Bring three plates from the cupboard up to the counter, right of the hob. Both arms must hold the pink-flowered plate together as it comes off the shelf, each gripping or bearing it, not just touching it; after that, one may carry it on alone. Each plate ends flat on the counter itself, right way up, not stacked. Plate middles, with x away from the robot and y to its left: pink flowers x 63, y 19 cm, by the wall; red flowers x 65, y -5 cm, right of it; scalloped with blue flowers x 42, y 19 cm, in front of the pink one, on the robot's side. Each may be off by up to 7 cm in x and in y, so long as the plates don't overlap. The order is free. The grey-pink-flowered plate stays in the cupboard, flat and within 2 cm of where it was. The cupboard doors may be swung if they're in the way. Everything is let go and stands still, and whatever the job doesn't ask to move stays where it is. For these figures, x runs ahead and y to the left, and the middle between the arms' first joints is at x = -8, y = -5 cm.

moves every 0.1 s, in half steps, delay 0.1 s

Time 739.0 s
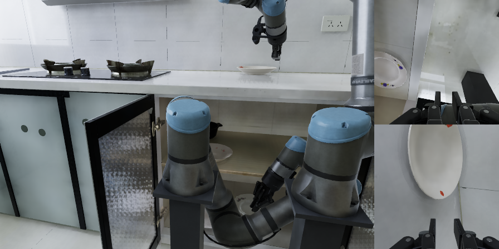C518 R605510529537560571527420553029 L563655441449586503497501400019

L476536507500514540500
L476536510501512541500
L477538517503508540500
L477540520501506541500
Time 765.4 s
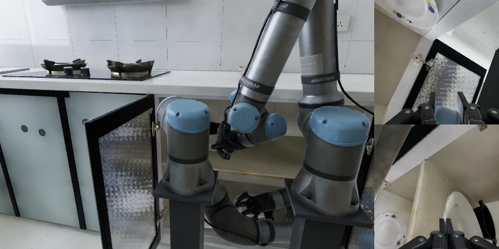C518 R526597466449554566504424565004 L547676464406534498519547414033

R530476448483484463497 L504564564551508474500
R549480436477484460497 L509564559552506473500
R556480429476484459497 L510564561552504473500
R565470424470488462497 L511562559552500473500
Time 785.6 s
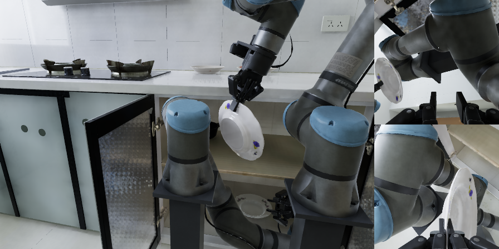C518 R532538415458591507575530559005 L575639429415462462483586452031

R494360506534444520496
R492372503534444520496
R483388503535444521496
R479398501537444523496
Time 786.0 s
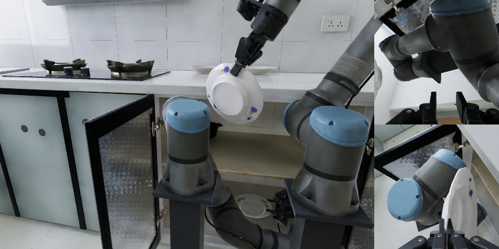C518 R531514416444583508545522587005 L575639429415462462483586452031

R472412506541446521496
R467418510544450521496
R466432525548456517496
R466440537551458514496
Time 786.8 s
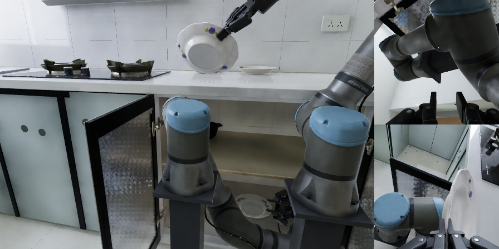C518 R521494432429567522494464593005 L575639429415462462483586452031

R482520654558496479496
R485526657552500476496
R489532658544506473496
R492534656540508474496
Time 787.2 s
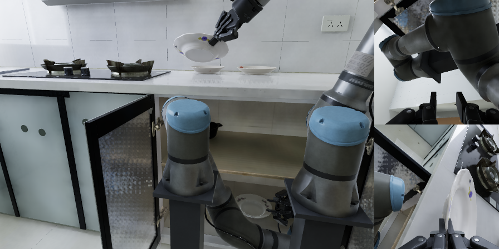C518 R518499460439566544485436576005 L575639429415462462483586452031

R495536653534512477496
R497536650530512482496
R499538640525514483496
R500542630523514486496
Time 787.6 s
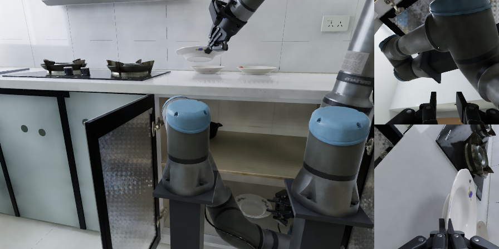C518 R517506488452563561481425563005 L575639429415462462483586452031

R500560591516510490496
R501578555508506494496
R501572518
R501554510
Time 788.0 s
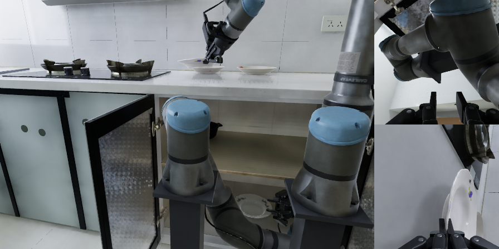C518 R517518500459561567480422559005 L575639429415462462483586452031

R500534503
R500532503
R499518501
R499506501
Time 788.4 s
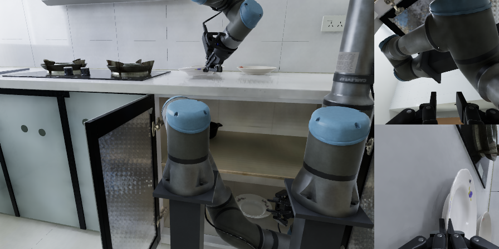C518 R518524500459561567480422559005 L575639429415462462483586452031

R499498501501500501534
R499498501501500501534
R499498501501500501534
R500498500500500500521
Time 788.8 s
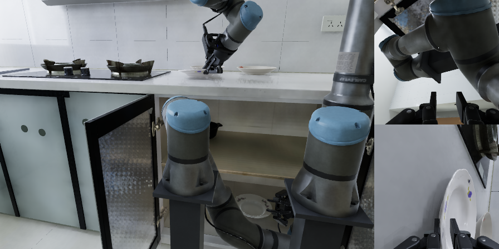C518 R517524500458561568480421558030 L575639429415462462483586452031

R500500500500500500508
hold
hold
hold
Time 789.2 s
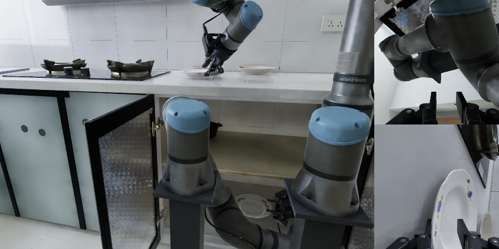C518 R518524500458561568480421558038 L575639429415462462483586452031

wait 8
R507490479
R514480455500498500500
R518460445
R517450452
R514434463
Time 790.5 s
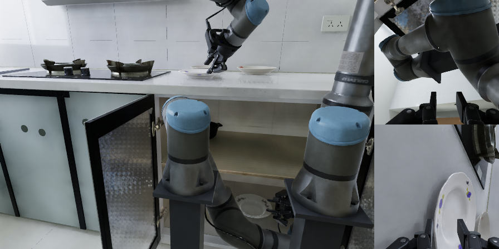C518 R520518492458561567479421558038 L575639429415462462483586452031

R510426467
R506448483
R501478493
hold
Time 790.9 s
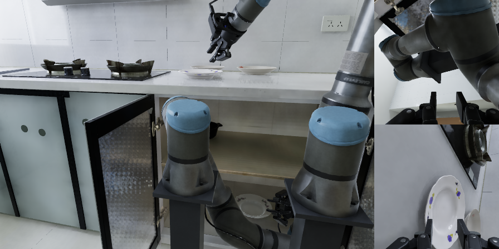C518 R522509488458561567480421558038 L575639429415462462483586452031

hold
hold
hold
hold
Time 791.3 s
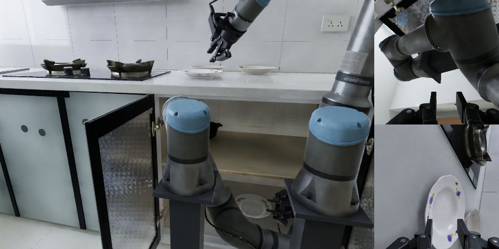C518 R521509488458561567480421558038 L575639429415462462483586452031

hold
hold
hold
hold
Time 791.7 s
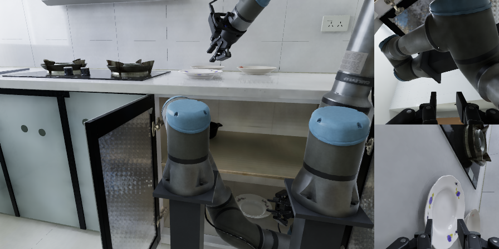C518 R521509488458561567480421558038 L575639429415462462483586452031

hold
hold
hold
hold
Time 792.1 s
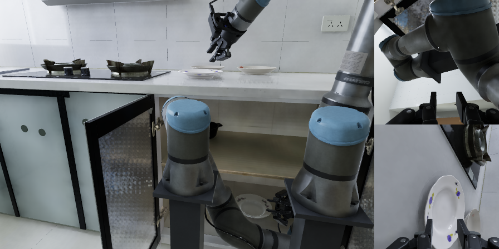C518 R521509488458561567480421558038 L575639429415462462483586452031

done
